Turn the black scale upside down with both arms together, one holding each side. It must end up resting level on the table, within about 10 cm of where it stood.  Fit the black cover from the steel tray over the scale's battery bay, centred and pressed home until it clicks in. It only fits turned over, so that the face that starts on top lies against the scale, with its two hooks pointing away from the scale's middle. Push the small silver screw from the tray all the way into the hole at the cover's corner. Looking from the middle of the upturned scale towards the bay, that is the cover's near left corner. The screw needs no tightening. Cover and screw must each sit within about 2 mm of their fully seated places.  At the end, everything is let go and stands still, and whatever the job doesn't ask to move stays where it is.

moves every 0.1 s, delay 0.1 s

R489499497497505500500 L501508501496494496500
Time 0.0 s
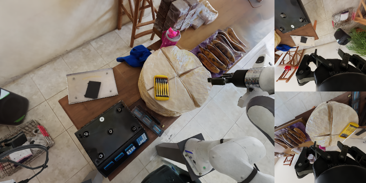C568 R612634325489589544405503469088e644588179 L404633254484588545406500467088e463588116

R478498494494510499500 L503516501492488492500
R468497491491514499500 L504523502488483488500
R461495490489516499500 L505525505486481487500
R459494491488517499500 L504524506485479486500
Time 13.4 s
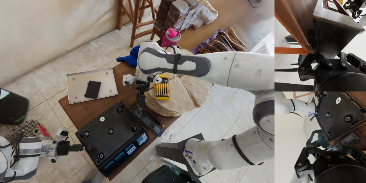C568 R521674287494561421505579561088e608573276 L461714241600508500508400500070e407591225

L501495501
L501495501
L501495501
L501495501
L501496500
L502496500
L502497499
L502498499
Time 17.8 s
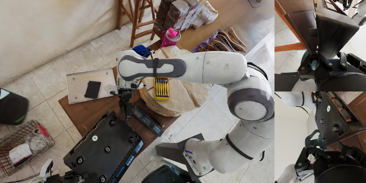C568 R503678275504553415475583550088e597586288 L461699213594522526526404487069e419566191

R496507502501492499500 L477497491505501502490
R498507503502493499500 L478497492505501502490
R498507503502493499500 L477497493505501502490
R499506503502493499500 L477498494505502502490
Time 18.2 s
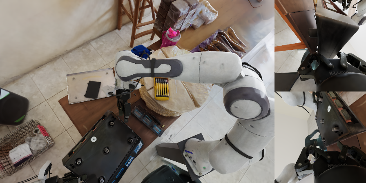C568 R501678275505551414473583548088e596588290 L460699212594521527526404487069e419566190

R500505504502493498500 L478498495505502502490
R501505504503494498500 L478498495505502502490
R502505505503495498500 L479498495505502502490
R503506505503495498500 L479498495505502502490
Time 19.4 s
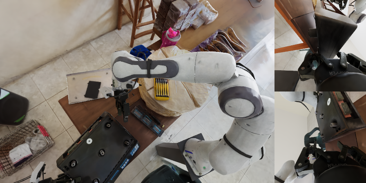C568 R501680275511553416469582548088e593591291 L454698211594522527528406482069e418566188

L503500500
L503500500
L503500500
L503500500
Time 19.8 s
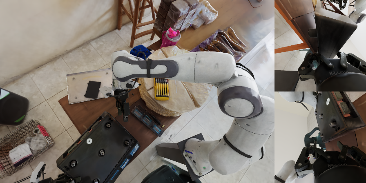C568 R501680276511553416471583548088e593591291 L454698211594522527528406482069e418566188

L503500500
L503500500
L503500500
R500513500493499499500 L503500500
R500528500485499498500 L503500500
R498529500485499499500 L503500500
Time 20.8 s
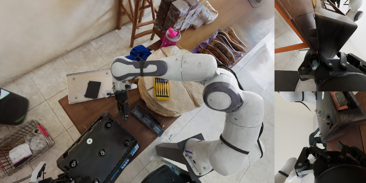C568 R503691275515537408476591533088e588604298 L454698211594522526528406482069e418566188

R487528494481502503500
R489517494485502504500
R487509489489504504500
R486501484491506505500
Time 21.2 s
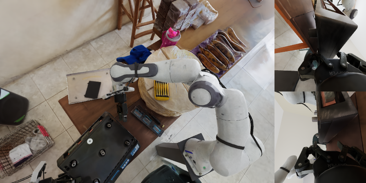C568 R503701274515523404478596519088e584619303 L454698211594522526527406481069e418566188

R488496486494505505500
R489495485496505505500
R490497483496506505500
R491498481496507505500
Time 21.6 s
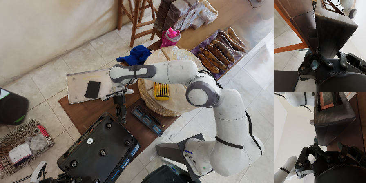C568 R501701272514519403478596516088e584622303 L454698211594522526527406481069e418566188

R493497483497506505500
R495496484497506505500
R495495485498506505500
R495494484498506505500
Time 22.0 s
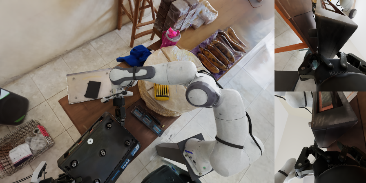C568 R499703269511517402478596515088e583621303 L455698211594522526527406482069e418566188

R496493484498506505500
R496493485498506504500
R497493487498506504500
R497493490498505504500
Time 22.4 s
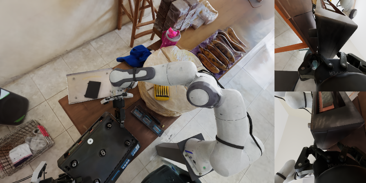C568 R499703266510517402477596515088e584620303 L455698211594522526527405482069e418566188

R498493492498505504500
R497493493498505504500
R497493494498505504460
R497492494498505505460
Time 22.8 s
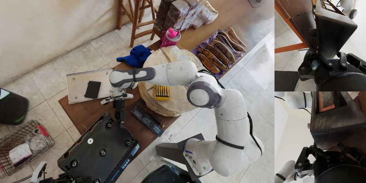C568 R498703265509517402477596515088e584619303 L455698211594522526527405482069e418566188

R500493494498504504460
R503499493499502502460
R502502492499501501460 L499501499
R502502493499499500460 L499501499
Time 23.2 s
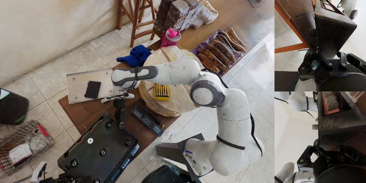C568 R497700266504517401475596515068e586617303 L455698211594522526527405482069e418566188

R502502493499498500460 L499501499
R502502493 L499501499
R502502493 L499501499
R502502493 L499501499
R502502493 L499501499
R502502493 L499501499
R502502493 L499501499
R502502493 L499501499
R502502493 L498501499
R502502493 L498501499
R502502493 L498501499
R502502493 L498501499
R502502493 L498501499
R502502493 L498501499
R502502493 L498501499
R502502493 L498501499
R502502493 L498501499
R502502493 L498501499
R497495502501498502490 L493494509501500502490
R492488512503498504490 L488486518502500504490
R485476525506499508490 L481475531505501508490
R479465538509499512490 L475464544508501511490
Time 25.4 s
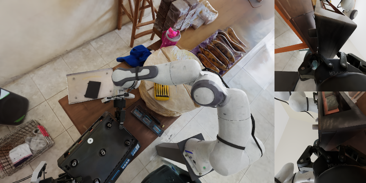C568 R497700266503517402474595516068e586616303 L454698212594522526527406481069e419566187

R474454549511500514490 L470453555510501513490
R474446555512500514490 L471446561510501514490
R478441555511501513490 L474441561509501512490
R482439553510501511490 L477440560508502510490
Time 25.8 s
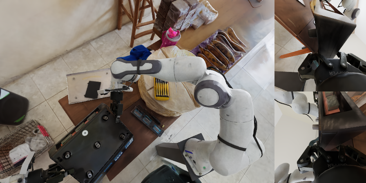C568 R489692277496528404462589527068e587611302 L444689224591531526538413470069e430562179

R486437549509502509490 L479439558507503508490
R488437547509504508490 L479439558506504507490
R489434544509505508490 L479437557507505507490
R491432542510506508490 L479435556507505507490
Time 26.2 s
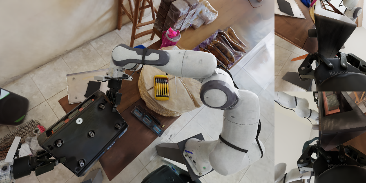C568 R484678289489538408454580538068e589605299 L437676238589539525546421459069e440561171

R493428537511507509490 L480431554509506508490
R495425533512508510490 L480428552511506508490
R499441523509506507490 L488442539508504505490
R503438515510507508490 L491439533510504505490
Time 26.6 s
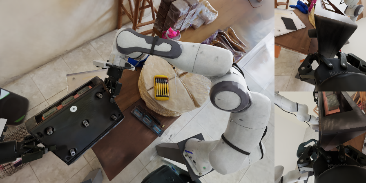C568 R480662298478547414450570551068e593597296 L429661251586546522550431447069e442561170

R507434510512508509490 L493435530513504505490
R510427503516510512490 L495428527519503505490
R513421498519510513490 L497422524523503505490
R516422493521510514490 L502423518527502503490
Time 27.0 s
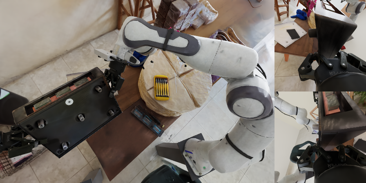C568 R480648301467554423449559563068e599585287 L425647258584550523551443436069e444561167

R518426489521510514490 L504426514528501501490
R516433488520510516490 L505433511530500498490
R513438489518509518490 L505437510530500497490
R511444491516508521490 L505443509531499496490
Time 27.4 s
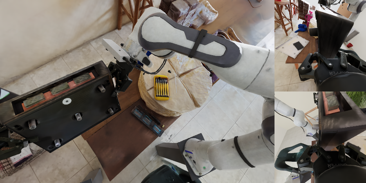C568 R483632298451561438449538577068e608569266 L425631260583546532551464422069e449562160

R509446493515507523490 L506448507531499495490
R507449495514505525490 L506453505531498495490
R505449495513503526490 L506456503531498494490
R504450496512501527490 L507459501531498494490
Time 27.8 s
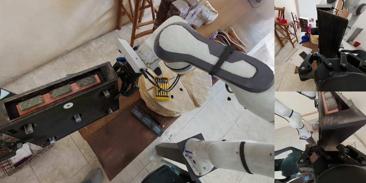C568 R485625295434557451450516585068e611563244 L426622261584535542549485414069e451563155

R503450496512500528490 L506460499531498494490
R501451497511497529490 L506463498531498494490
R500453496510496530490 L505465496530499494490
R499454496509494531490 L505468495530499494490
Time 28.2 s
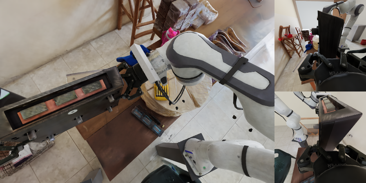C568 R486622294421545458450494587068e613562233 L428617261585521549548506413068e452564151

R499454496508492531490 L504469493529499494490
R499453496507490532490 L505470493529499494490
R499452496507488532490 L504471492529499495490
R498454497506486532490 L504472492528499495490
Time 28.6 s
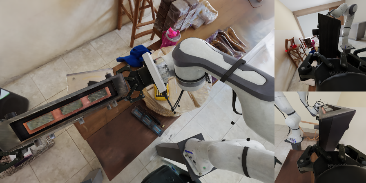C568 R487621293414529458451474583068e614562232 L430616258586508550547526416069e451565149

R496457498506484532490 L503473492528499496490
R495461499505482532490 L502475493527500496490
R494465500504481533490 L501478493527500496490
R494470501503480533490 L501483494527501496490
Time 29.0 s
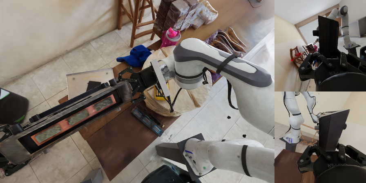C568 R489621291414513451451456575068e614562238 L433616255587497549545544423069e449565148

R494472502503479532490 L500488496526501497490
R493476503503477531490 L498496497525501497490
R494481504503476530490 L498503498524501498490
R494487504504474529490 L499508498524502499490
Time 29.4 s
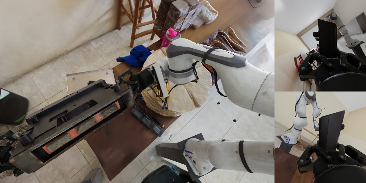C568 R490624290420495441454441566068e612564255 L436618251589487545543560433069e445565149

R495493504504474529490 L500512498523503500490
R496497505504474527490 L501514498522503500490
R496499506503475525490 L501514499520504501490
R496497506503478521490 L501509500517504500490
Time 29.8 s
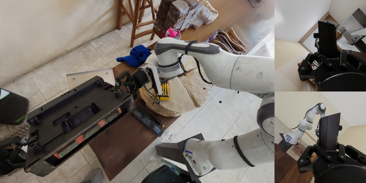C568 R490630290434484427458428555068e610572275 L437626248590481540540573445069e438563157

R496494506502480518490 L500505501515503500490
R497491505502483516490 L500502502513503500490
R498488504503484514490 L500499502511503500490
R499486503503486512490 L500497502510503500490
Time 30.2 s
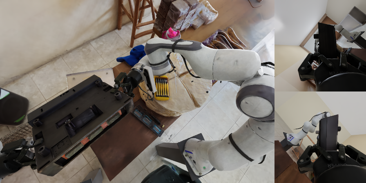C568 R490636290445478419461422548068e606582288 L438632247591479536537579452069e434562165

R499486503502487511490 L500496502509503500490
R499486503502487511490 L501496502509503500490
R500488503502488511490 L501497502509503500490
R500489503502488510490 L502497502508504500490
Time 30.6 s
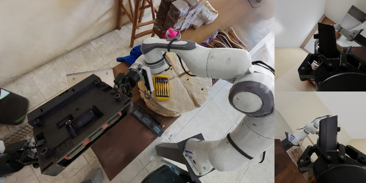C568 R490638290451477416462419545068e604586292 L439634246591479535536582456069e432562169

R499487504501489509490 L502494502507504499490
R499485504501490507490 L501491503506503499490
R499483504501491507490 L501489503505503499490
R499482504501492506490 L501488503505503499490
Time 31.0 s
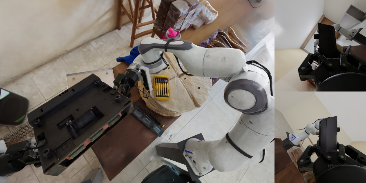C568 R490639290454476415464417543068e603589294 L439636246592479534535583457069e431562172

R500481503501492506490 L502488503505503498490
R500481503501492506490 L502488502505503498490
R499483504501493505490 L501490503504502499490
R497486505501495504490 L500492504503501499490
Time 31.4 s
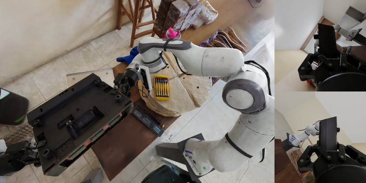C568 R491638290458474413464417542068e602590295 L439635246592478531534584458069e431562172

R496489505502497502490 L500495504
R495491505 L500497503
R496493504 L500498503
R498495503 L500500503
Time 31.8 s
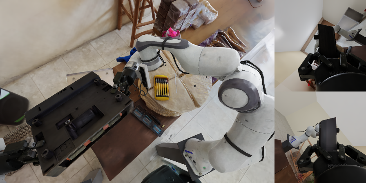C568 R491636291462473411465416540068e600592296 L439633246593477529534585460069e430562172

R499496502 L501500504
R500498501 L501501503
L501502503
L501502502
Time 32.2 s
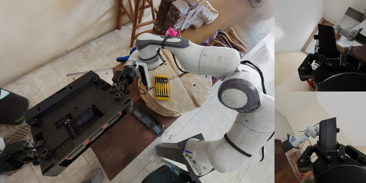C568 R490635291463474411464415540068e600592296 L439633246593477530534585461069e430562172

L501502502
L501501502
L501501502
L501501501
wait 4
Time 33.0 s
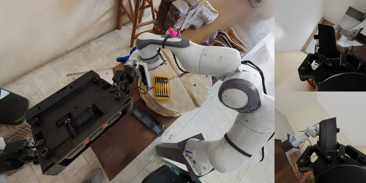C568 R491635292462475411464415540068e600592296 L439633247592477530535585461069e430562173

hold
R500513497502496506490 L504514495503502502490
R501527495504491511490 L507527490508503504490
R502529495504490512490 L508530489509503505490
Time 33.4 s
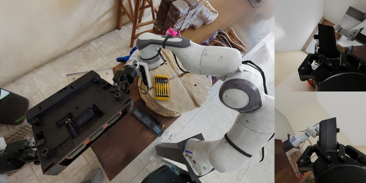C568 R491635291462475411464415539068e600593296 L439634247592477531534586462069e430562174

R502538493504486514490 L510537484510504506490
R501544492504483515490 L511541481511505507490
R501544491504483516490 L512540480511506507490
R501546490504483516490 L513542477511506507490
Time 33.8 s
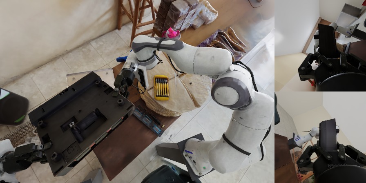C568 R493644289473479406468410530068e597599300 L441644244593479529530591470069e427563182

R501547488504484516490 L514543475511506508490
R502546487505484516490 L514543473511506508490
R503546485505485515490 L515544472511506508490
R503546483505486514490 L515545470510506508490
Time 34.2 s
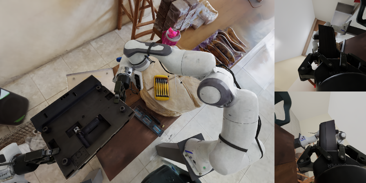C568 R495657286487483402476405520068e591610303 L444656240595484526522595479069e424565191

R502546483505488513490 L514544470510506508490
R502546481505490512490 L514545468509506508490
R502547479505491512490 L513545467509506508490
R501545478505493511490 L512544467509505508490
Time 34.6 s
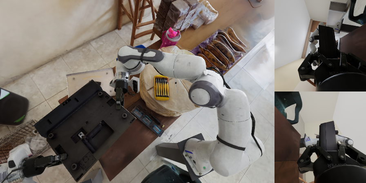C568 R497670283497489401484402511068e586617303 L447669235596490525514598487069e422568199

R501546475506494511490 L510545466510505509490
R501543474505495511490 L508543467511505509490
R501539473504496510490 L507539468510505508490
R501531475502497508490 L506531471509505506490
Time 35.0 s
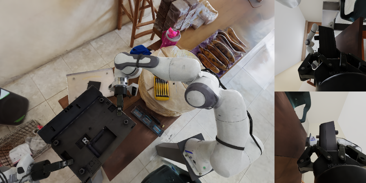C568 R498683279501498400494400502068e583619303 L450682229597496524505600496069e419572206

R502525477501497506490 L505525474508505505490
R502520479500497505490 L505520476508505504490
R502517480499498504490 L504516478508505504490
R502514481499498504490 L504513480507504503490
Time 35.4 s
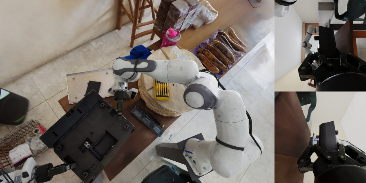C568 R498691275502504400499400496068e582620302 L451690224597501523499600501069e417576212

R502511482498498503490 L504510482507504503490
R502509483498498503490 L504508483507504502490
R502508484498498502490 L504508483507504502490
R503508484498498502490 L504507483508504502490
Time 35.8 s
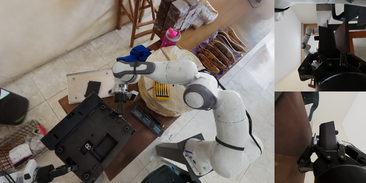C568 R499695273502506400502400494068e582620302 L451694222597503523496600503068e415577214

R503507485498498502490 L504507484508504502490
R503504486497498501490 L504504486507504501490
R503501488497498501490 L503501487506504500490
R502499489496498500490 L503499489506503500490
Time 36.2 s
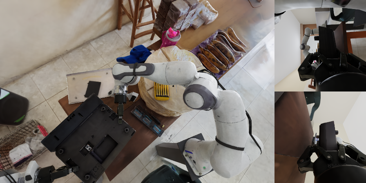C568 R499697272502507400503400493068e581620302 L452696221597504522495600505068e414579215

R502499489496498501490 L502498490506503500490
R502499489496498501490 L502498490506503500490
R502499489496498501490 L502498490506503500490
R502499489496498501490 L502498490506503500490
R502499489496498501490 L502498490506503500490
R502499489496498501490 L502498490506503500490
R502499489496498501490 L502498490506503500490
R502499489496498501490 L502498490506503500490
R502499489496498501490 L502498490506503500490
R502499489496498501490 L502498490506503500490
R502499489496498501521 L502498490506503500490
R502499489496498501521 L502498490506503500490
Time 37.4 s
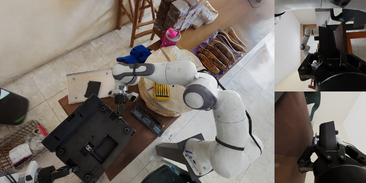C568 R499697272502507400503400493068e581620301 L452696221597504522495600505068e414579216

R502499489496498501521 L502498490506503500490
R502499490496498500514 L502496489506503500490
R504500494497499499500 L502494490507503499490
R504501498497500498500 L501492491506502499490
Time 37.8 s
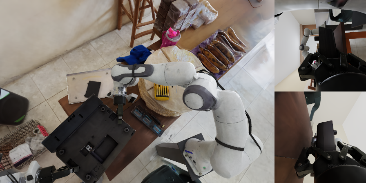C568 R498697269503506400505400494088e581620301 L452698220598505521494600505069e414579216

R504501501 L500491493505502498490
R502503503 L500491495504502498490
R502504504 L500492496503501498490
R501504505 L499493498
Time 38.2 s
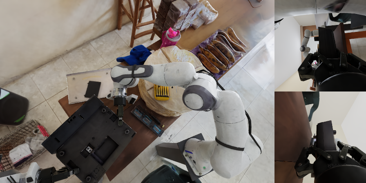C568 R499696268504504400504400496088e580620301 L453697218598504520494599509069e414579216

R501504506 L499494499
R501504506 L499496500
R501504505 L499496501
R500503503 L499496502
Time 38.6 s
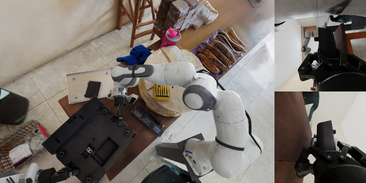C568 R499696268503504400504400496088e581620301 L453697217598503519495599510069e413579216

R499502505 L499496503
R499502508 L499496503
R498501514 L499496503
R497501519 L499496503
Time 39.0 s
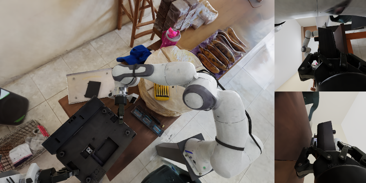C568 R500697270503504400504400497088e581620301 L453696217598503519495599510069e413579216

R497501527 L499497503
R497502532 L499498502
R498494534 L499498501
R498486533
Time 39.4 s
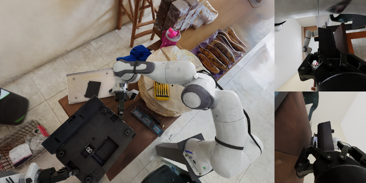C568 R499695276502503400504400497088e581623303 L453696218598503520495599511069e414579216

R500474524502498500500
R500464516503498501500
R500462508504498501500
R498460504508500506500 L502509500498502499490
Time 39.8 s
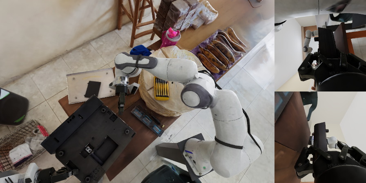C568 R500688284502502400505400498088e583624303 L452696218598503520495599511069e414579215

R497459502513503511500 L503518501497503498490
R497465501516505515500 L509526502496505497490
R497473499519506519500 L514534503495507496490
R499480497520507520500 L524535504495507497490
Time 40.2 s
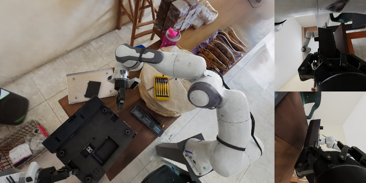C568 R497677287499512401516402488088e585614302 L453696218598502517496599511069e413580217

R500485496520507521500 L532535505496507498490
R500487495520507521500 L538531505497506498490
R500488496520507521500 L542527505498507499490
R500488497520507521500 L536527503499506500490
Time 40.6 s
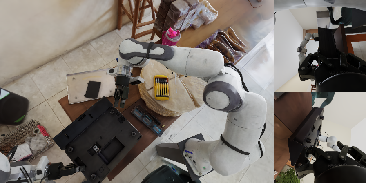C568 R495672289488527405534411470088e591599297 L460702220599500511499600507069e413585223

R500487497520506521500 L530529501499505500490
R500487498520506521500 L521530499
R500487498521507521500 L514532498
R500487499521507521500 L509531497
